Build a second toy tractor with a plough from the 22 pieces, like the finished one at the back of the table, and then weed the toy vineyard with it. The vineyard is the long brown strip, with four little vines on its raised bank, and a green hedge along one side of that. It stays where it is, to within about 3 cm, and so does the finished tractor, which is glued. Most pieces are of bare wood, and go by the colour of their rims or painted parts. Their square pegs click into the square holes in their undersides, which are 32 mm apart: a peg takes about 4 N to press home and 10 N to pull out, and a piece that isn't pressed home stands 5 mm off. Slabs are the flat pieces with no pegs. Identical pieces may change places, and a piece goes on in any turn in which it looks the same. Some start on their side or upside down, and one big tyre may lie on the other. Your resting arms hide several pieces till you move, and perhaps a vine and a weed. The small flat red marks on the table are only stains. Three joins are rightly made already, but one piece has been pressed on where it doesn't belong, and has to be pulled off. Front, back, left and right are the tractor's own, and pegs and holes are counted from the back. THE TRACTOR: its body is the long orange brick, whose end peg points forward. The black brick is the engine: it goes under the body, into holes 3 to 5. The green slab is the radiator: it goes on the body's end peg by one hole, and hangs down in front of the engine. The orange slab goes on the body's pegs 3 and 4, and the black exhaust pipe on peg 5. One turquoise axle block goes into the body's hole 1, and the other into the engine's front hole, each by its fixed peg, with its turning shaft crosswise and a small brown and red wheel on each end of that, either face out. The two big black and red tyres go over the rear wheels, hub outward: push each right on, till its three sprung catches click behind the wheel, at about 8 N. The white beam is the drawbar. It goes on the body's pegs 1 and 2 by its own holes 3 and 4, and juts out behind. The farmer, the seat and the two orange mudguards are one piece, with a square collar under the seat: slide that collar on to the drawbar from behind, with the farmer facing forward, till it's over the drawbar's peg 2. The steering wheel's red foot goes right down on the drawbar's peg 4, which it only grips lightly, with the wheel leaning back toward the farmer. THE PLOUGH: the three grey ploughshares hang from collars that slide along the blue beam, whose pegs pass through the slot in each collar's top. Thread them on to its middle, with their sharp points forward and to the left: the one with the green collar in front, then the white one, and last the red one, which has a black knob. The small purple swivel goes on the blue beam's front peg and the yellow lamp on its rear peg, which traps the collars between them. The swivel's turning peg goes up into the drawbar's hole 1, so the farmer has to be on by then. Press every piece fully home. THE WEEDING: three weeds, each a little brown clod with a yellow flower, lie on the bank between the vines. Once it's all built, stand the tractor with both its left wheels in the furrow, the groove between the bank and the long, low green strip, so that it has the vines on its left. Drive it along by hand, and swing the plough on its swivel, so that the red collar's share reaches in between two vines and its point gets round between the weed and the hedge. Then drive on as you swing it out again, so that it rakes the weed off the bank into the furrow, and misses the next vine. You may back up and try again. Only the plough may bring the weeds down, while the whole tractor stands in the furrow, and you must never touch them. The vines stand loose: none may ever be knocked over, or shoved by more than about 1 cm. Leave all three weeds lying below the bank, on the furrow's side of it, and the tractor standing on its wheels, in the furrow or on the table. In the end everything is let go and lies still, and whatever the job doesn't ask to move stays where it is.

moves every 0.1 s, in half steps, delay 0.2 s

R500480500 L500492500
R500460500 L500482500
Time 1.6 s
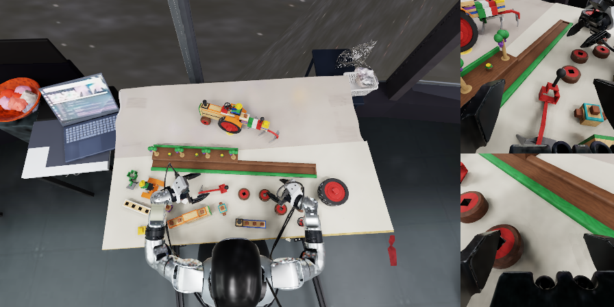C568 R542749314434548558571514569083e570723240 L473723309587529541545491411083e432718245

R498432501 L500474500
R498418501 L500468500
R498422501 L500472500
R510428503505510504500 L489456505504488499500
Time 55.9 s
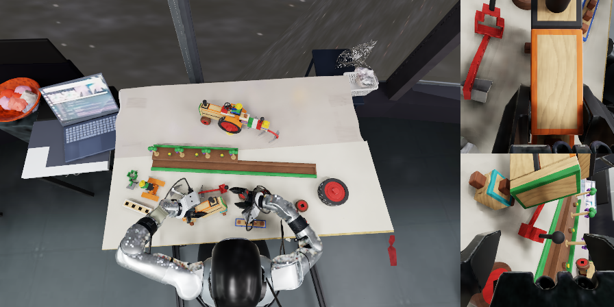C568 R497738298412542522473418550083e568720253 L473739286573568509533477408031e428674250

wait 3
L502478499
L500456500
L500466497
L501492492493500500490
L501504492
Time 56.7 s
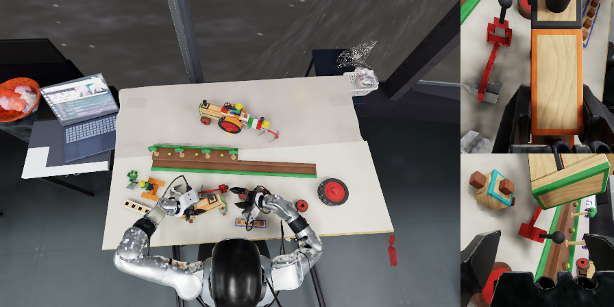C568 R497738298412542522473418550083e568720253 L472734288573568512534480408031e427673248

L502502496
L502502496
hold
L498500497e499500498
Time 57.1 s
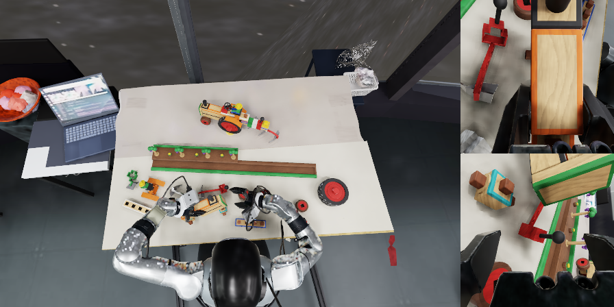C568 R497738298412542522473418550083e568720253 L472733287573568510533478408031e427673246

L488500497500500503490e496500491
L475498493500498507490e490502480
L460498489502498513490e488502469
L451500484502498516490e485506462
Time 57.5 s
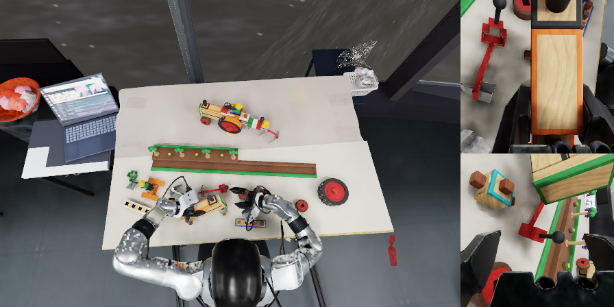C568 R497738298412542522473418550083e568720253 L472733287573568510533478408031e427673245

L446506477497496517490e482516459
L446512473495494516490e483526456
L451510476495494514490e484534457
L461508481498496511490e485546462
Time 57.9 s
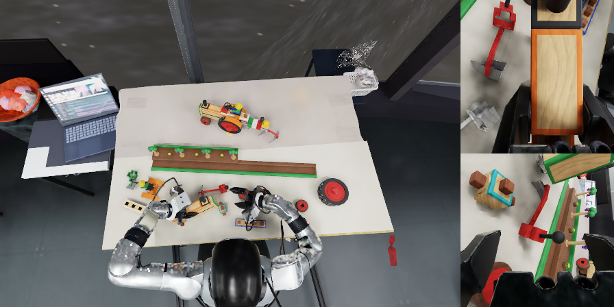C568 R497738298412542522473418550083e568720253 L463732285567573514539481410031e424675238

L474516482495496506490e485560469
L483534473486496505490e489570481
L495536479485498503490e495572494
L510528490490502500490e500572507
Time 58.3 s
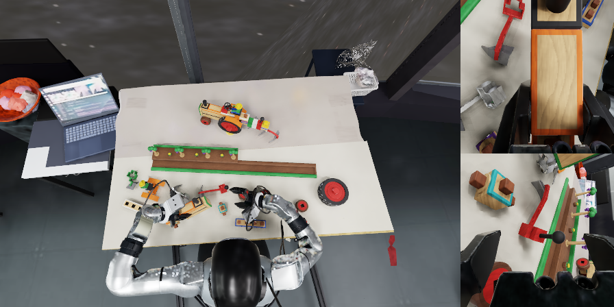C568 R497738298412542522473418550083e568720253 L458731284565573519543484411031e421684231

L523524498492504499490e507570520
L531518502493506497490e511566529
L537512507494508499490e514558537
L539508509497510500490e518548541
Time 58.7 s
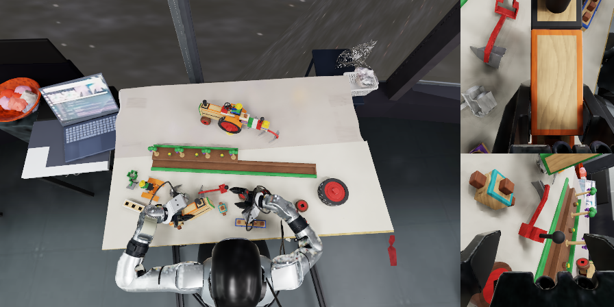C568 R497738298412542522473418550083e568720253 L462734284569570516541479411031e421698233

L539504509497510500490e519538540
L535502507497508500490e517530534
L526500506498506501490e514518529
L516502501e509510519
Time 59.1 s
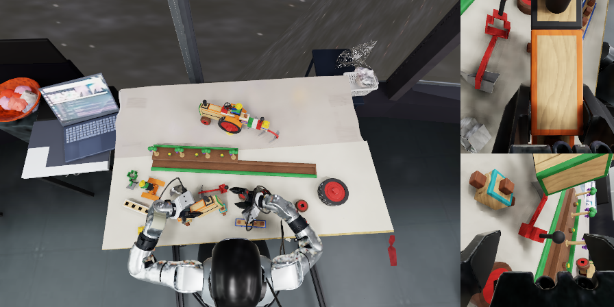C568 R497738298412542522473418550083e568720253 L470734286574567511535477409031e424707239

L504502499e503504508
hold
hold
hold
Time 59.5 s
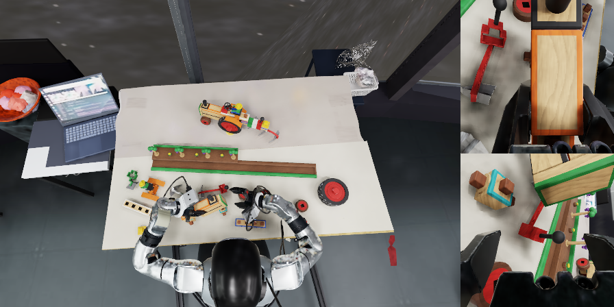C568 R497738298412542522473418550083e568720253 L473733287574566509533475409031e426710243

hold
hold
hold
hold
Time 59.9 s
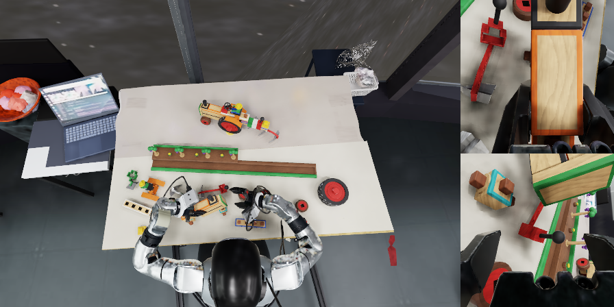C568 R497738298412542522473418550083e568720253 L473733287574567509533476409031e426710243

hold
L500510500501502502490
L498518501
L500516503
L497518502501500502490
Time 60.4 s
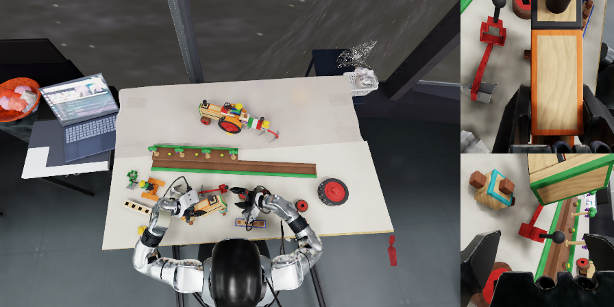C568 R497738298412542522473418550083e568720253 L473734287573568509533477408031e426710243

L498518501e495494494
L498520501e494494492
L500512500
L504510499
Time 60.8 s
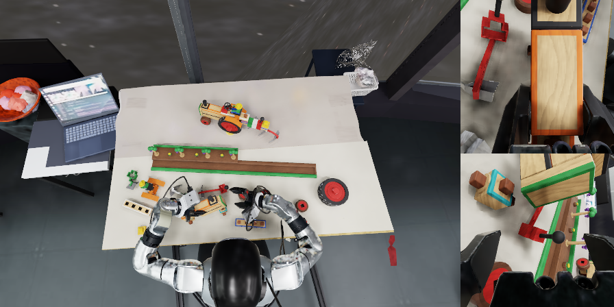C568 R497738298412542522473418550083e568720253 L472737287571569510533479408031e426710242

L502510499
L502510499
L500508500
L500506500
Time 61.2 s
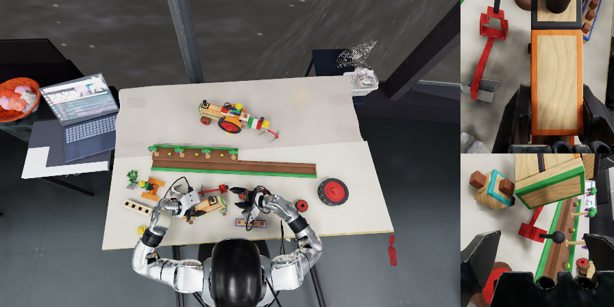C568 R497738298412542522473418550083e568720253 L472739287572569509532479408031e426710242

L500504500
hold
hold
hold
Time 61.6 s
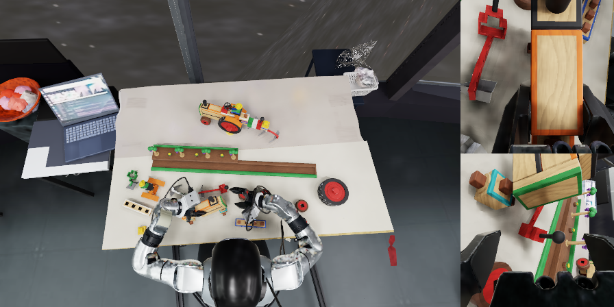C568 R497738298412542522473418550083e568720253 L472739287572569509532478408031e426710241

hold
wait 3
L500504500502498499490
L502510499500498497490
L500510500
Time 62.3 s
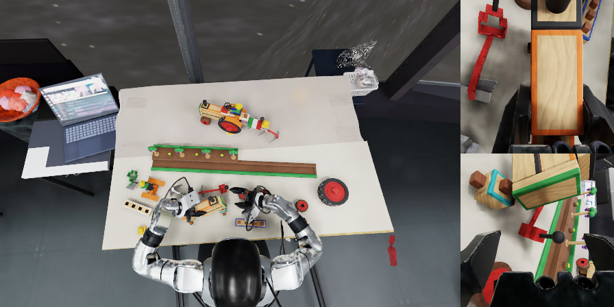C568 R497738298412542522473418550083e568720253 L472740287572569509533478408031e426710241

L500506503
L502506499
L506504495
L508502494502500506490
